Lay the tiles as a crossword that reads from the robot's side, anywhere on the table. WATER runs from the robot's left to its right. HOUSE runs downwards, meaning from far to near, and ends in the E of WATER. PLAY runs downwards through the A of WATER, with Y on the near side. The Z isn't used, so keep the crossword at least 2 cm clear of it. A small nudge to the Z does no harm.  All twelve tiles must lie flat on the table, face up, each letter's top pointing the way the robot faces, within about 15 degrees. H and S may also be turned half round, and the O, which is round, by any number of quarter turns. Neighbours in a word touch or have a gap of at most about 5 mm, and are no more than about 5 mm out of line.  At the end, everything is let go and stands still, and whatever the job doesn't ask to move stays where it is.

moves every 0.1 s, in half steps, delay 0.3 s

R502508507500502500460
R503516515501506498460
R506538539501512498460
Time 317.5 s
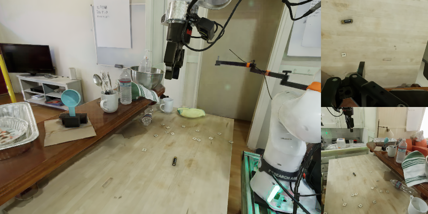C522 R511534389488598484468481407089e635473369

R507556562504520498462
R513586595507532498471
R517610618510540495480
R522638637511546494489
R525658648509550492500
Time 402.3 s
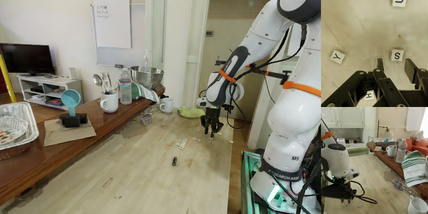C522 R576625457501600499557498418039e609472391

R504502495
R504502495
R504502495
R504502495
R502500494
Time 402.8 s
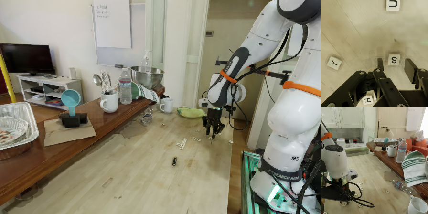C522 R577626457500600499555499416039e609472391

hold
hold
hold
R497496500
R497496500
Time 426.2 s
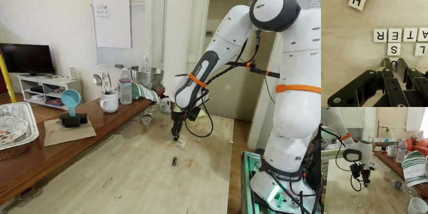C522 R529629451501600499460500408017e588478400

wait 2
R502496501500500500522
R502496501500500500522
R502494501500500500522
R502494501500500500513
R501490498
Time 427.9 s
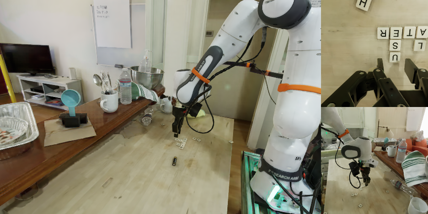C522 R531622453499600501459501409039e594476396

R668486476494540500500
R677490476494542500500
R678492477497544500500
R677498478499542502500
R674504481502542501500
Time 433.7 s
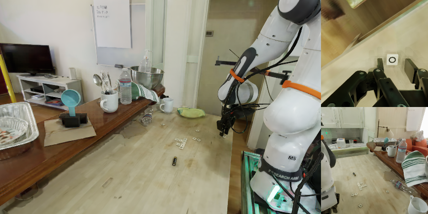C522 R598626462500600500415500448039e613472392

R501516498
R501518498
R501516498
R500512497
R501508498
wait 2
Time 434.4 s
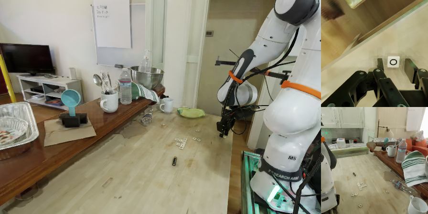C522 R599629462500600500415500448039e612472394

hold
hold
R500500500499498502462
R500500500499498502462
R500502500500498500465
R500502500500500500474
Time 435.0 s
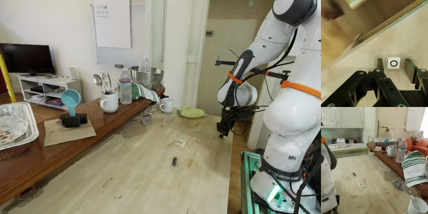C522 R599629462500600500415500448037e611472395

R500500500500500500483
R500500500500500500484
R500492500500500500484
R500484500
R498460499
R498438499
R485422493498496499490
R471412488498496499490
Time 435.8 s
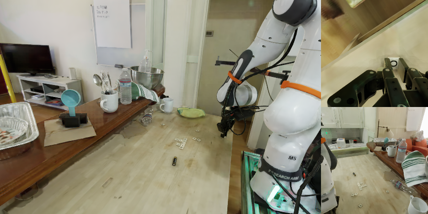C522 R599629463499600500415499447017e612472394

R439426482498490499490
R410442475500484497490
R372464471500474497490
R346478467498468496490
R327488467497464495490
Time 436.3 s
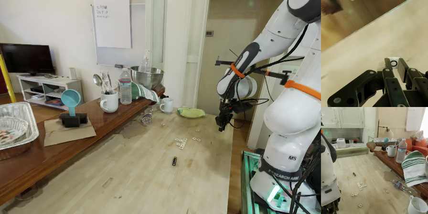C522 R593619464498600500419498442017e615471386

R319494471497464495490
R317504474497464495490
R315512475494464495490
R325530479494466495490
R334542484494468495490
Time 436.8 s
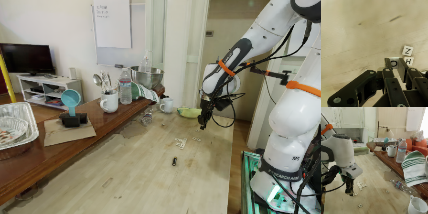C522 R562615459498600502436500423017e610471385

R364554489495474493490
R387560493495478493490
R423550500497486495490
R449538504498490496490
R472518508
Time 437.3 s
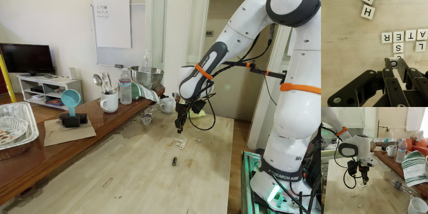C522 R531620454498600501455500411017e595475395

R488504508
R493496508
R496492505
R497492503
R500492503
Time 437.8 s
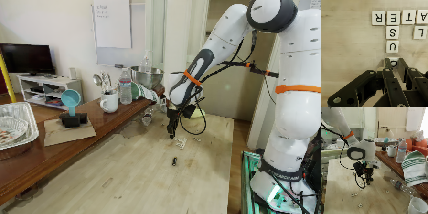C522 R523627454500600499460499409017e586479401

R502494501
R502494501
R504494501
R504494501
R504496501
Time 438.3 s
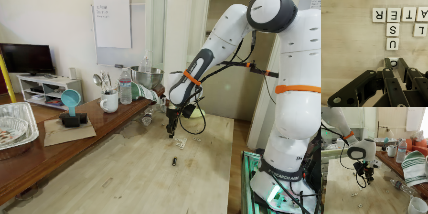C522 R522627454500600499461499408017e586479401

R503496500
R503496497
R501496496
R501498496
R504498495
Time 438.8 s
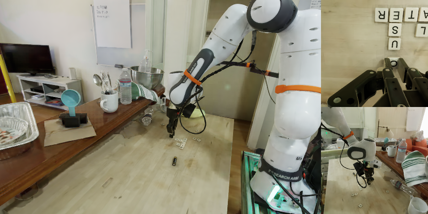C522 R523626454500600500461500408017e586479401

R504500495
R505500497
R505500497
R505506497
R505512497
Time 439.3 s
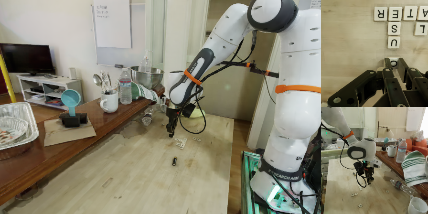C522 R522626454500600500461500408017e587479401

R505516497
R501518498
R502516501
R502516501
R502516501
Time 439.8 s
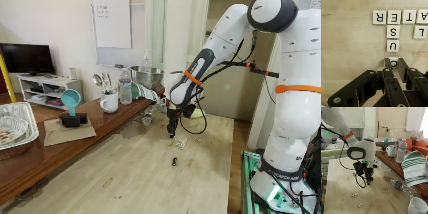C522 R523627454501600499460500408017e587479401

R503514503
R499512504
R498512506
R496510507
R495510509
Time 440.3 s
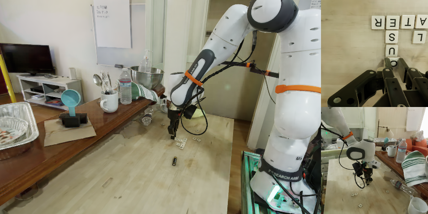C522 R525628452502600498460499408017e587479401

R495510509
R495510509
R496510507
R498508506
R499506504
hold
